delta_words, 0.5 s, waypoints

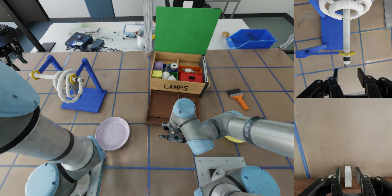R 129 720 248, 1 100 5, -99 0 15, 38. L -594 397 455, 0 100 0, -15 0 -99, 46. Camera 750, -2 83 55, 100 2 0

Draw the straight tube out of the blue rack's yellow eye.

R left 65 up 162 away 12 tipaway 22 ccw 17 tipleft 14 open 1 L right 0 close 1
